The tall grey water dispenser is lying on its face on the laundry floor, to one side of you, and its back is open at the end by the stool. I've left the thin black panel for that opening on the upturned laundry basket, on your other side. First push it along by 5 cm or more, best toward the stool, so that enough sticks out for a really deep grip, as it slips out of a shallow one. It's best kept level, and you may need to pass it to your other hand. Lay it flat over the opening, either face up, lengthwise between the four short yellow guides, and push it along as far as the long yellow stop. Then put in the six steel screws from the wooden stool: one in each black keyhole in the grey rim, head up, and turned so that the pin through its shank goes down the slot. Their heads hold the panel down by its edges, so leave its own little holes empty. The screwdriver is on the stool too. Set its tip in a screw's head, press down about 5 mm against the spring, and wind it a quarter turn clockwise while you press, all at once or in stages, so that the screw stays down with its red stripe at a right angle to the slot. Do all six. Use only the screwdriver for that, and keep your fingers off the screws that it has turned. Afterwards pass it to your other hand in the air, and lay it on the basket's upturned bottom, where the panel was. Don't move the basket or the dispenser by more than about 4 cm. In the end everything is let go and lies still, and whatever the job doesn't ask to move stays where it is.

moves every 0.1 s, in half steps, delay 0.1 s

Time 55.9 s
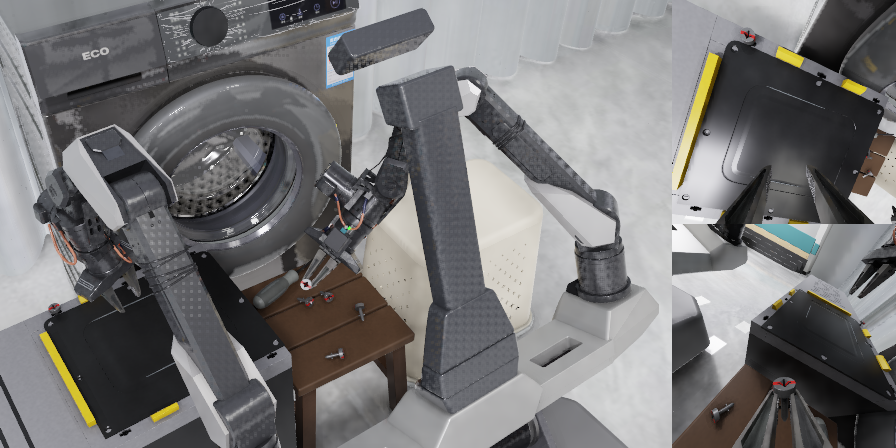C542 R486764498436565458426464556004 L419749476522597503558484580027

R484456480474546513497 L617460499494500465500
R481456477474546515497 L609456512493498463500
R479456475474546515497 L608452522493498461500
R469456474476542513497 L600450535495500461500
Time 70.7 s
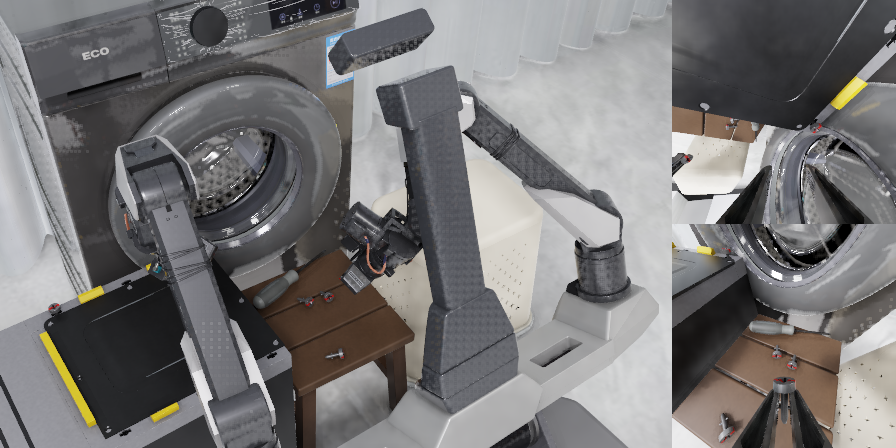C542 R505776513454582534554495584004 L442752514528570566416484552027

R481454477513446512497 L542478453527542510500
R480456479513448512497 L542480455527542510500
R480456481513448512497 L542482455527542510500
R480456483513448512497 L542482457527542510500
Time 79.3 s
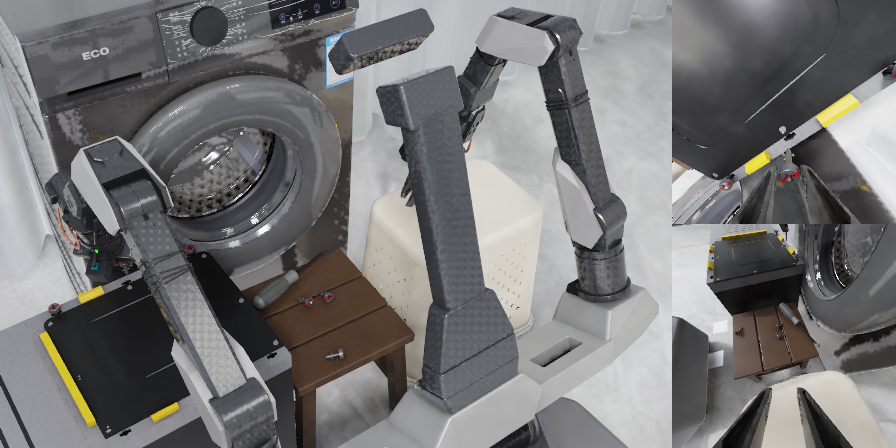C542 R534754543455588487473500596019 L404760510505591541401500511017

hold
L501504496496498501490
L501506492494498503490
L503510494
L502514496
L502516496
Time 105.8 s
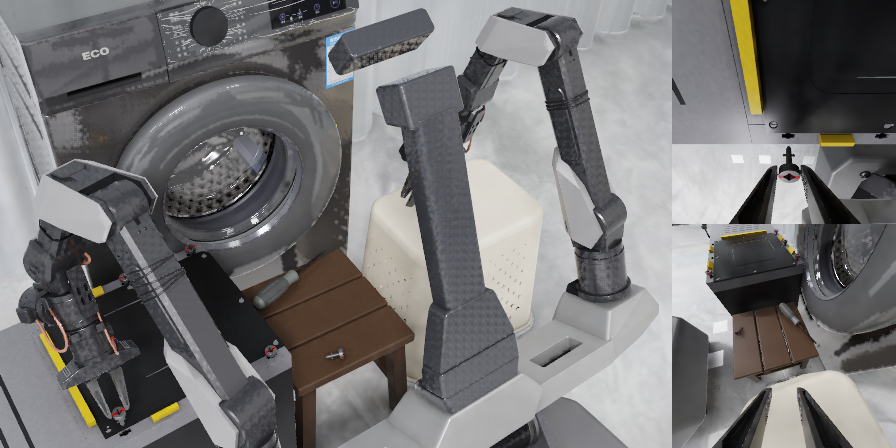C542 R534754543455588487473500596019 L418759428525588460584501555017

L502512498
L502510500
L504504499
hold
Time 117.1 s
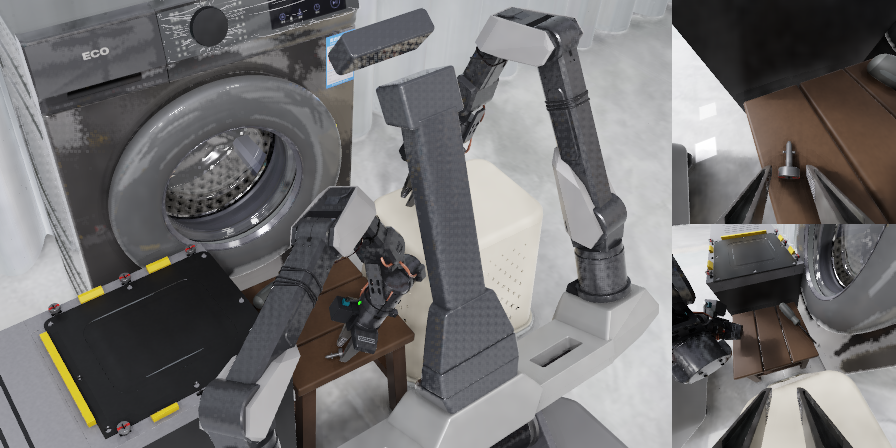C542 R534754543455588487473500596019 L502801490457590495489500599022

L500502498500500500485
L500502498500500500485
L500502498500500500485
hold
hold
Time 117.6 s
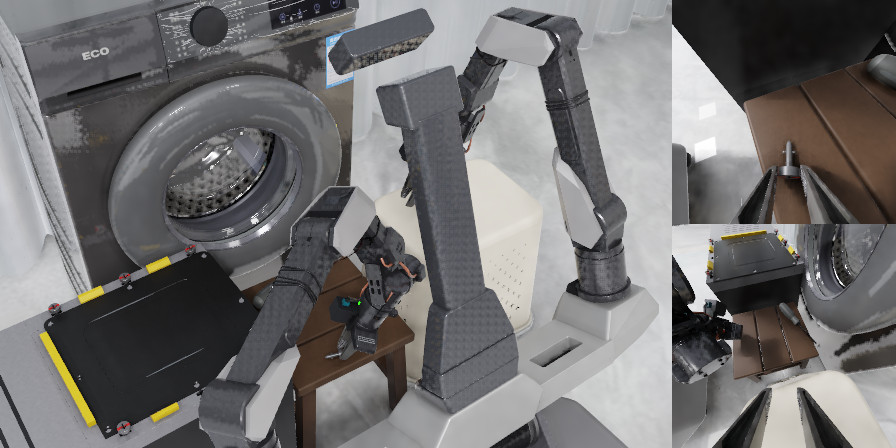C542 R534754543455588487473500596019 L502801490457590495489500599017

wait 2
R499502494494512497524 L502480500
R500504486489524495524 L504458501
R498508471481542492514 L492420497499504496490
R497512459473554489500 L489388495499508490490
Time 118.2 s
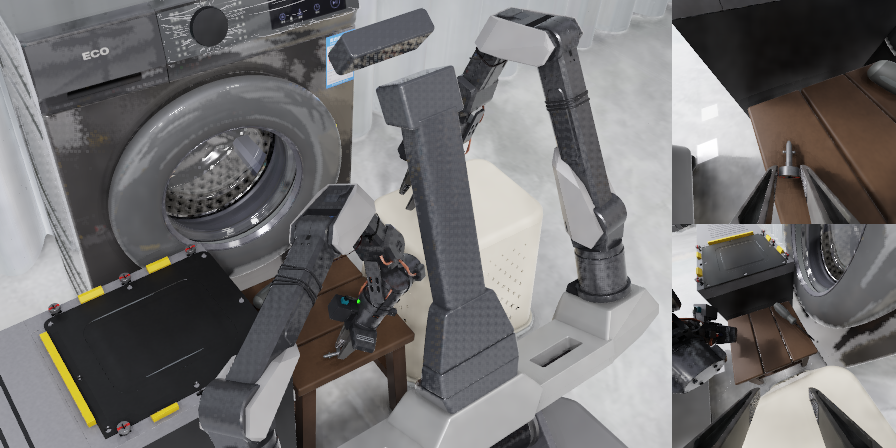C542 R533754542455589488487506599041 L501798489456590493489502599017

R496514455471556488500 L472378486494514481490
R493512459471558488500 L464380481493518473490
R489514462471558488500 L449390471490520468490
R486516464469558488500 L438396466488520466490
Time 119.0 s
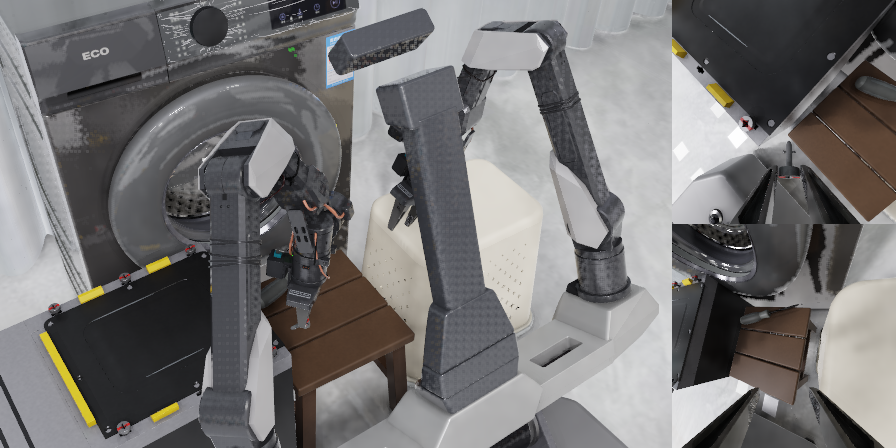C542 R529760530462591488571538559041 L485762476493598484527518595017

R446524495475560487500 L427454454484522464490
R440526498475562487500 L429462455484522466490
R427528503477564487500 L431470457484520466490
R415530503479564487500 L433476457482520467490
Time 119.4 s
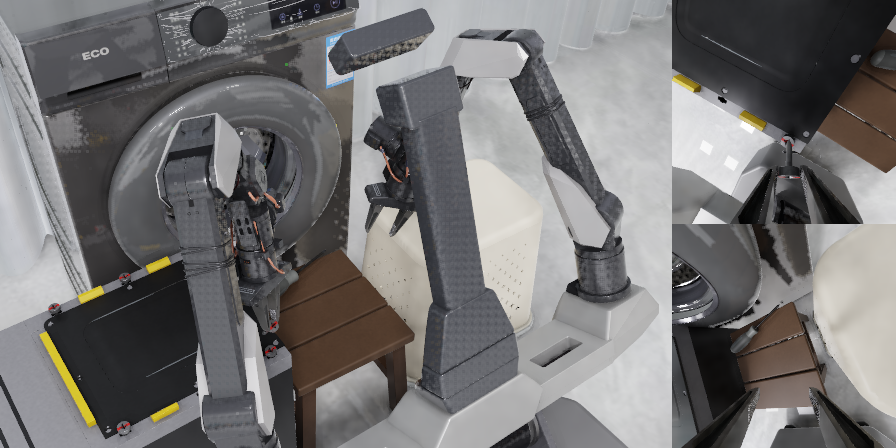C542 R518764531464593489592537512041 L473754466515594471551518584017

R401534505481560490500 L433482459482520467490
R393538504483558490500 L434486461484520468490
R392540506487556490500 L433492457482520467490
R393542504489550491500 L433496455480522467490
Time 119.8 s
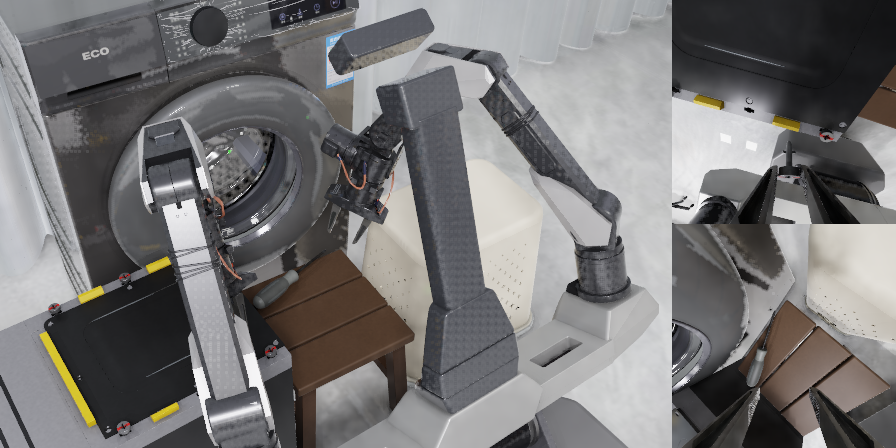C542 R500768533467594494589528464041 L461751456530584455570512570017

R403546504491540491500 L429508455478522465490
R411552503493532493500 L427518452479524463490
R442558497495518495500 L450534467485514476490
R469562494498506498500 L476544485491502491490
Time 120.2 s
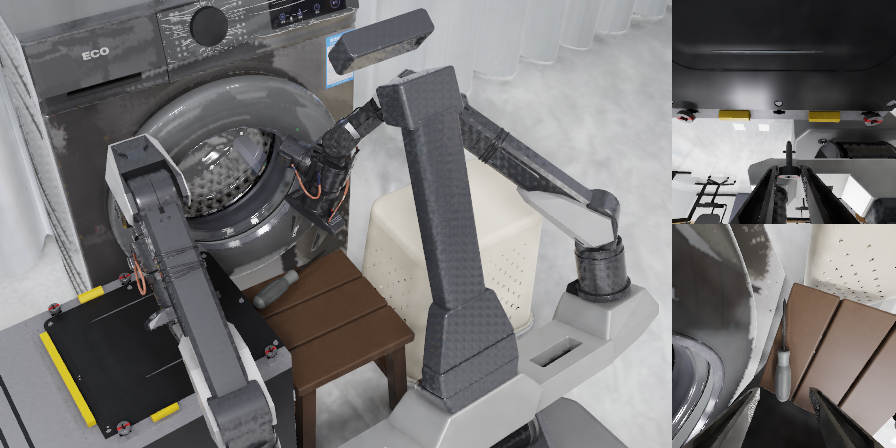C542 R481775536470595497576522439041 L448753447540569439583501556017

R489548493 L494536497
R495534495 L498524502
R494518497 L498514502
R494512499 L498510502
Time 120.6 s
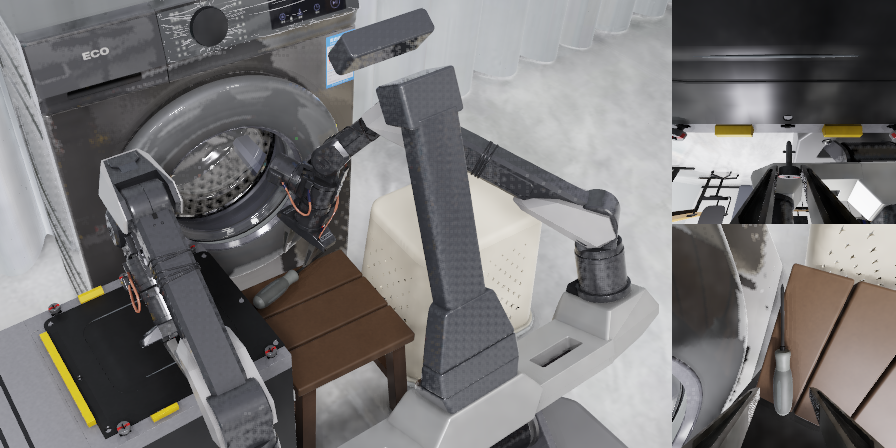C542 R479783534471596497576520438041 L447759446541566437584500555017

R496508499 L498506502
R498506500 L498502502
L498500502
L498498504
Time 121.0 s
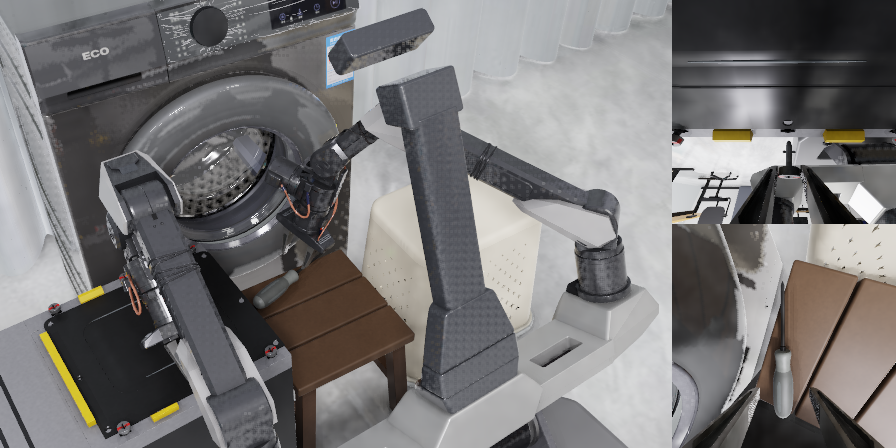C542 R478785534471596497575520438041 L446760446541566437584500555017

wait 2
R498506500 L498500500502500500490
R498512502
R498516502 L500500500504500502490
R498518502
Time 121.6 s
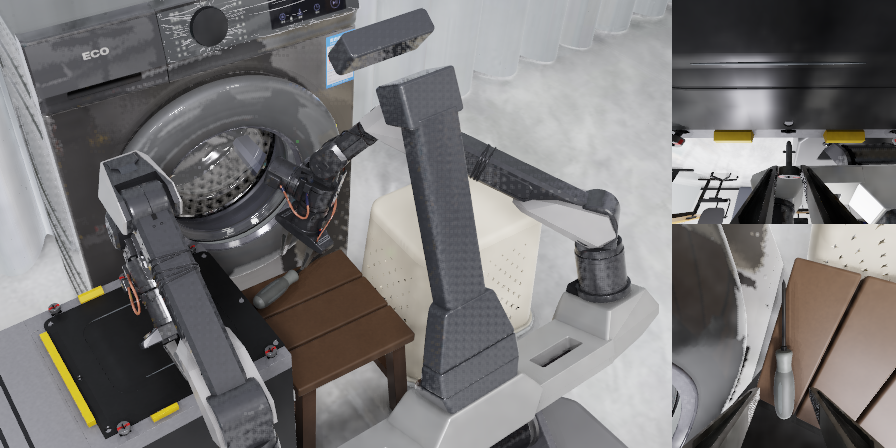C542 R478786534471596497575521438041 L446761446541567438584500555017

R498518504 L500500500504500502490
R499518506
R499514504 L500502500504500501490
R499514504
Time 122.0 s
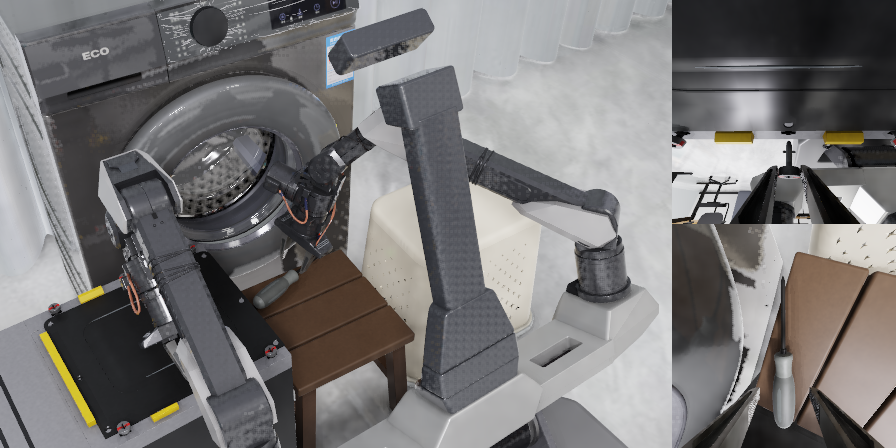C542 R477789535471596497575521437041 L446761446540568439584500555017

R498514504 L500502500504500502490
R497516506
R497518506 L500502500504500501490
R498518504 L500502500506500501490
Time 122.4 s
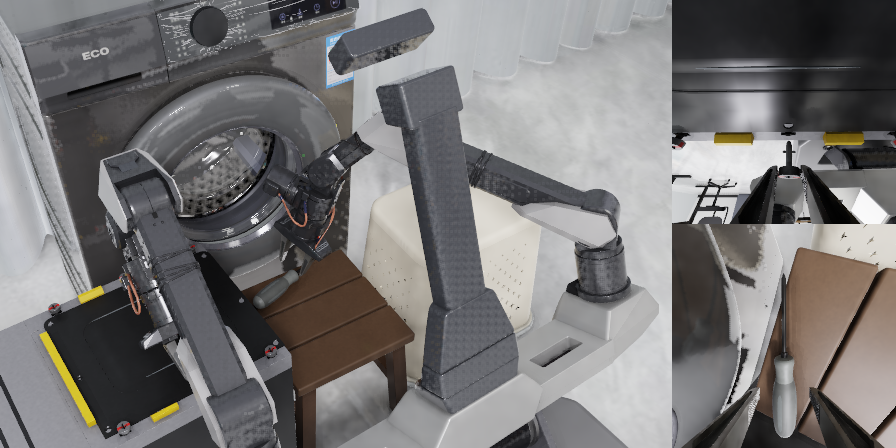C542 R477791536471596498575521437041 L446761446540570440584499555017

R500518502
R500516500 L500500500504498502490
R500516502 L500504500
R500516502 L500506500
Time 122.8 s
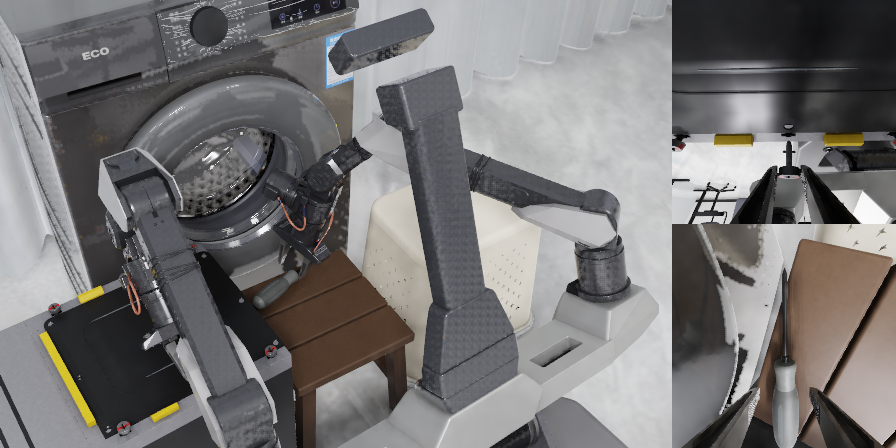C542 R476794536471596498575521437041 L446761446539571442584499555017

R500518502 L500506500
R500518502 L500508500
R500518502 L500508500
R500518502 L502510500
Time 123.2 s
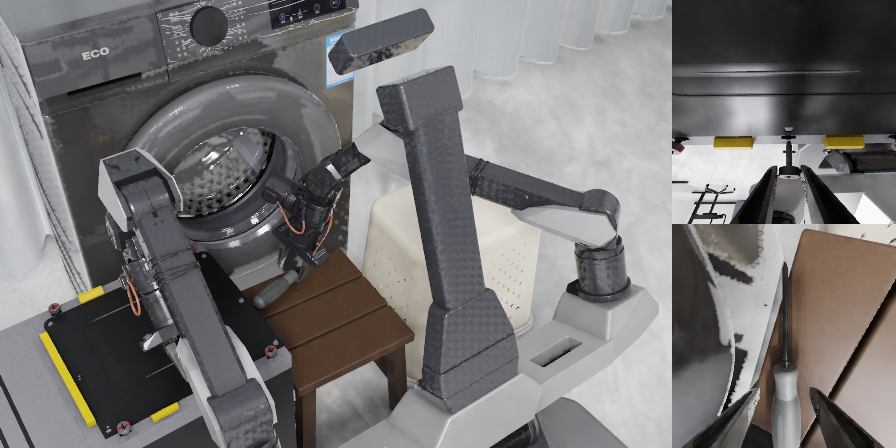C542 R476797536471596498575521437041 L446762447539572442584499555017

R500518500 L502510500
R498516498 L502510498
R498516498498500498492 L502510498
R498516500498500500492 L502510500
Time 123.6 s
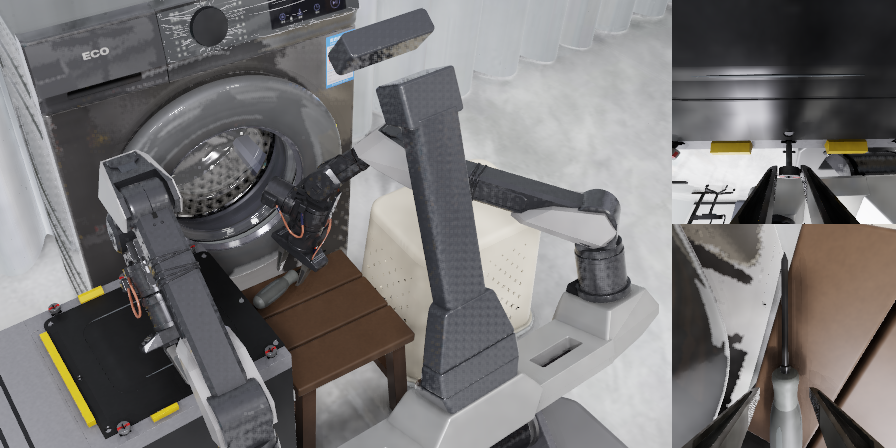C542 R475799537471596498575521437040 L446763447539572443584499555017

R498516500498500500494 L500510500
R500512500 L500512500
R500506500 L500516502
L500518502
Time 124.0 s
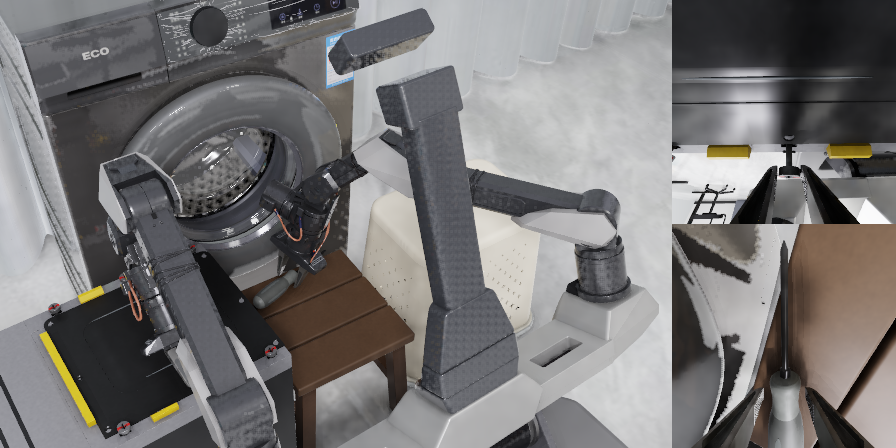C542 R475801536471596497575520437034 L446765446539572442584499555017

L499518504
L500512502
L500506502
hold
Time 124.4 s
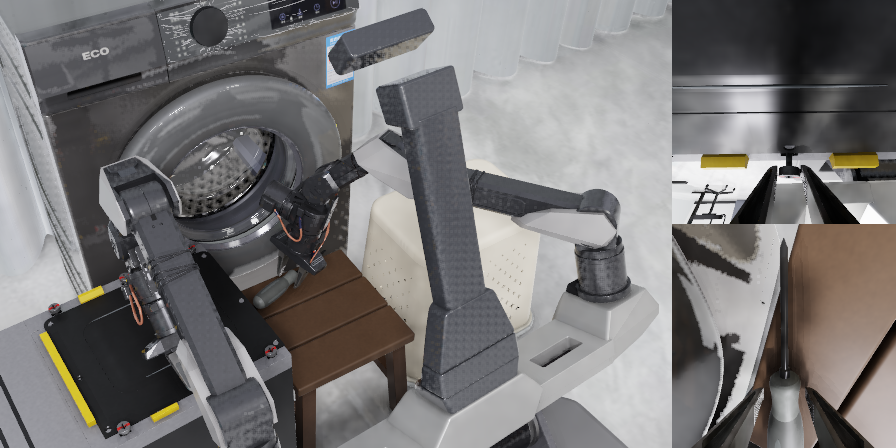C542 R474801536471596497575520437034 L446767446539572442584499555017

hold
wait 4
R500500500500500500466 L500502500500500500514
R500500500500500500466 L500502500500500500512
R500500500500500500478 L500502500500500500509
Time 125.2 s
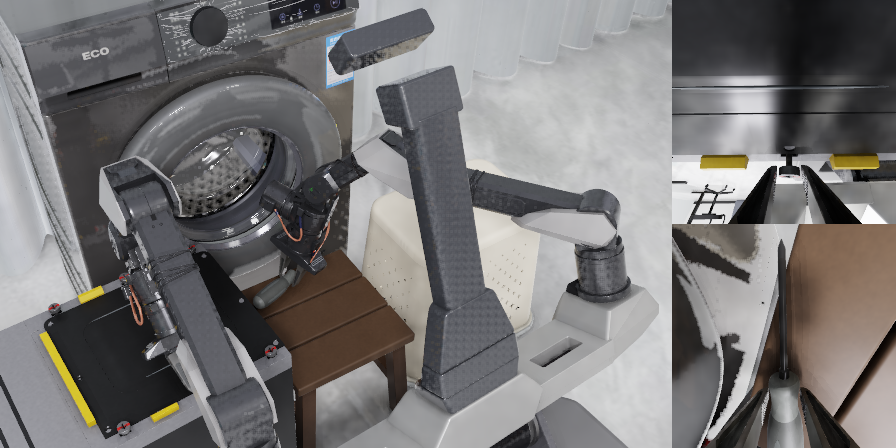C542 R475801537471596497575520437024 L446767446539572442583499555022

R500500500500500500477
R500500500500500500477
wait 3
L501484496
L501468494
R500490498 L499442522508502503500
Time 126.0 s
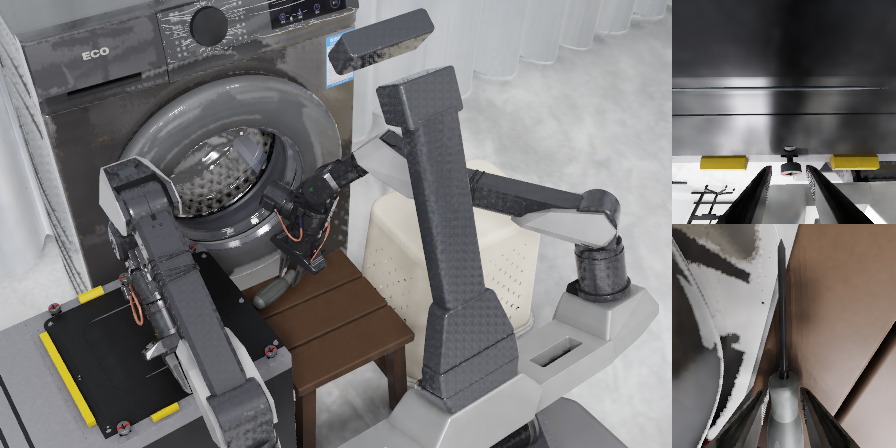C542 R475801537471596497575520437024 L446766446539572442583499555027

R502478496 L500426550515504506500
R508442487 L499430589532508514531
R506406483 L502440611544512518531
R499372476496502512490 L505442618550514519519
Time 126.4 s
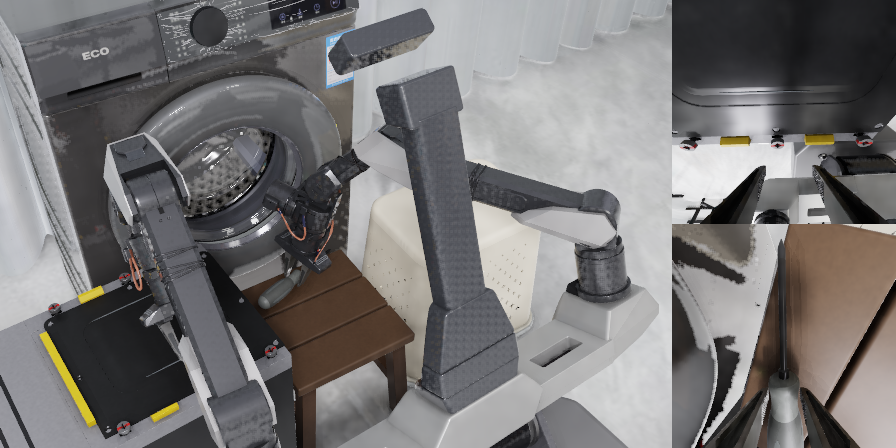C542 R477800535474596496575518437024 L446756454535578448584498554039

R491360473492502519490 L507442616550512519500
R495360473485502522490 L508434612552510517500
R498366471481502524490 L508428608555510515500
R498368471479504525490 L510414596557510515500
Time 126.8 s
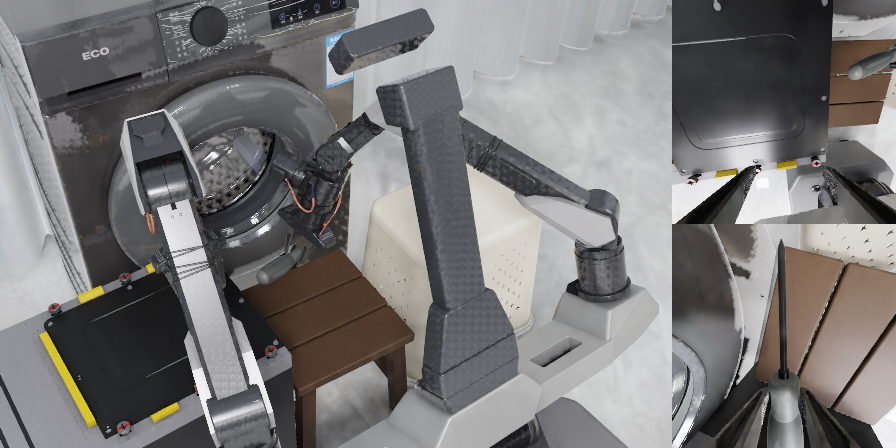C542 R478776529465593488573519434024 L447744478521596479589491545058

R496368471477504525490 L513404588557508513500
R493366477476504527490 L515390571553506509500
R493366479476504529490 L514384560552506505500
R492366485476504529490 L516378546550504502500
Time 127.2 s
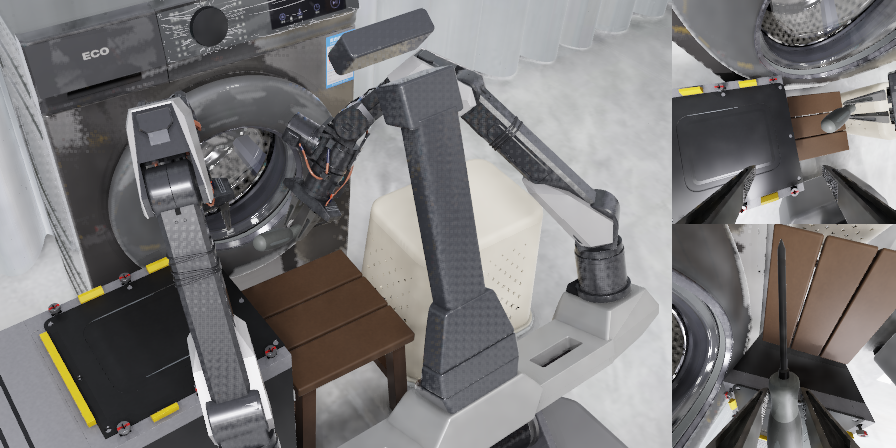C542 R478754523451583473568517428024 L449726494513598513592483536058

R490366487476502527490 L517374537550502502500
R485368494478504527490 L521370527548502500500
R484370498479504525490 L520368521545504498500
R477368505479504525490 L520370515543504495500
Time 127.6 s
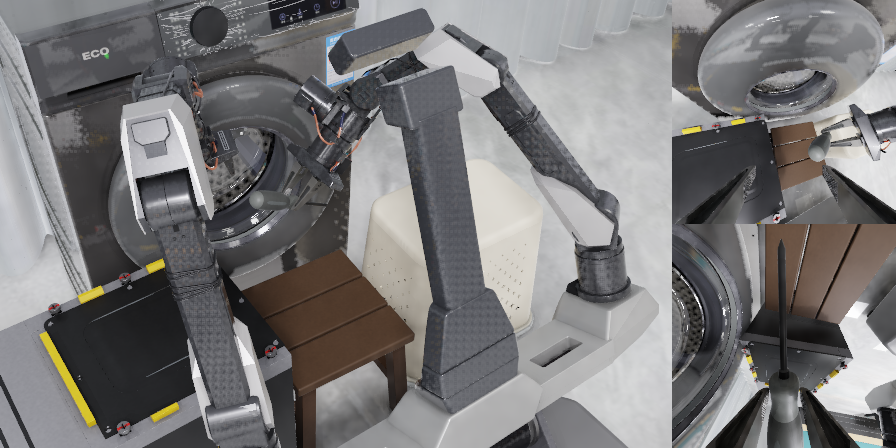C542 R477732520439569461564513424024 L452703501513589543592474528058

R474366511479504525490 L521372511541502495500
R472368517481504526490 L523370507541502493500
R473372519481504526490 L523368507541502493500
R473380523481504524490 L525380513537502493500
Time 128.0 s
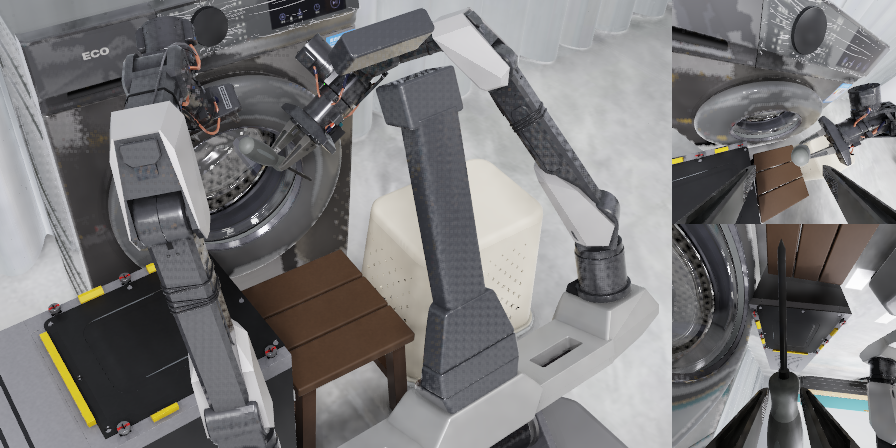C542 R473712521430554453561510421024 L456682503516577562592465520058

R473386525483504522490 L527392522535502492500
R477418519488502519490 L522450529521502497500
R484450512492502513490 L514500530506502499500
R491482505 L508520519
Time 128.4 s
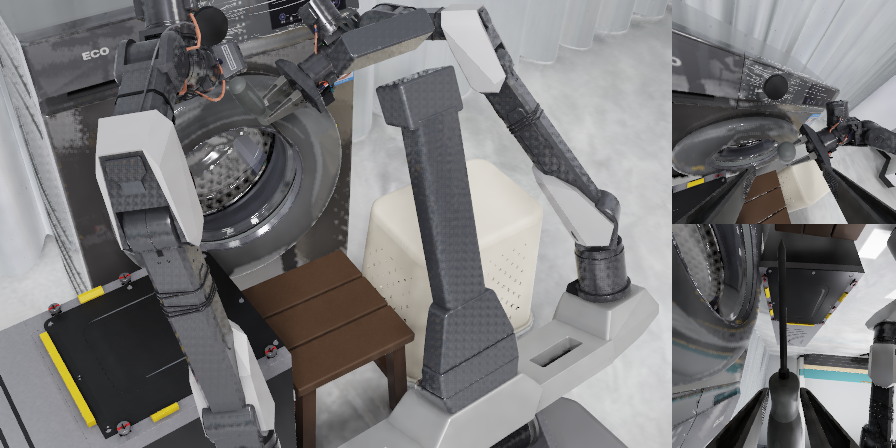C542 R468690525422536449557508418024 L460662507519559578590458510058

R496492499 L505516509
R498494500 L502504500
R500494500
R500494498
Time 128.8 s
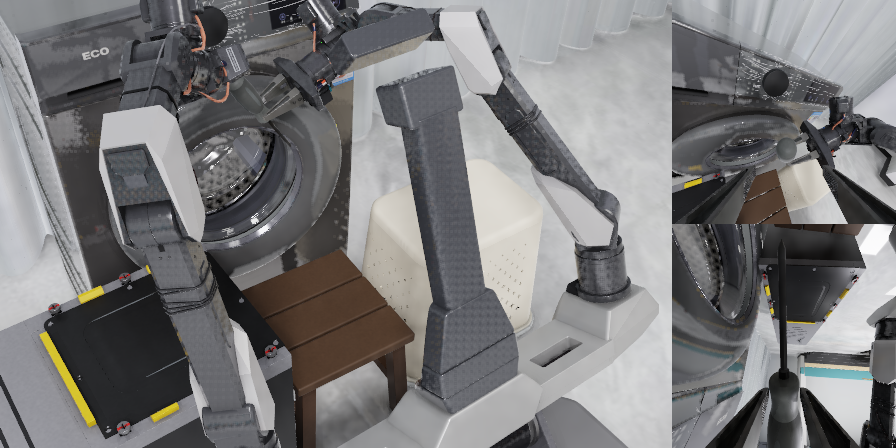C542 R467689525422536449557508418024 L461665509519561577590458511058

R500494498
R500492500
R500494500
hold
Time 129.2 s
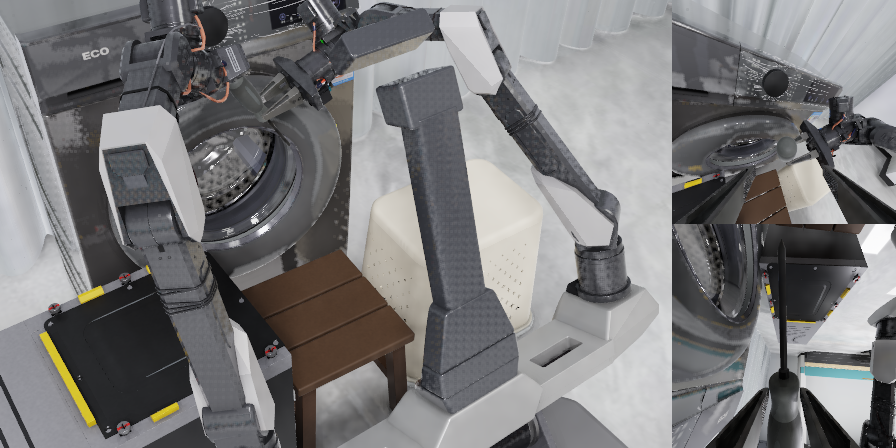C542 R467689525421535449557508418024 L461665509519561577590458511058

hold
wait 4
L506516519
L512534536502500502500
L516548544
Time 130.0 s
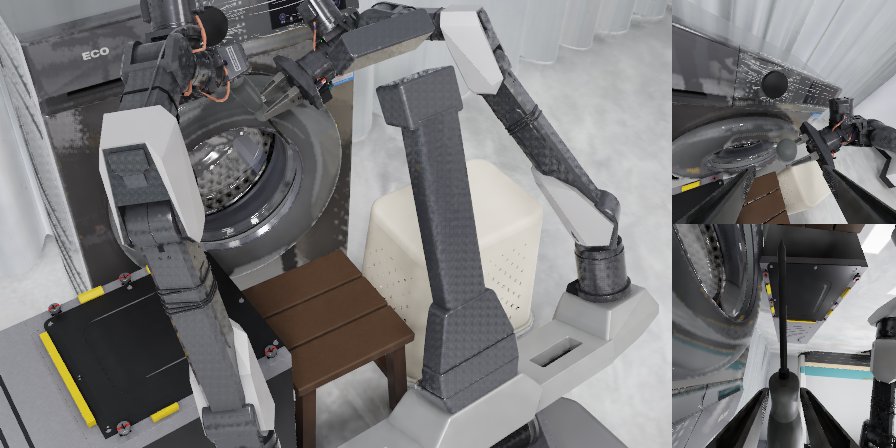C542 R467689525421535449557508418024 L461665511519559578590458510058

L520556547498500504500
L515544540
L514536532
L509528527
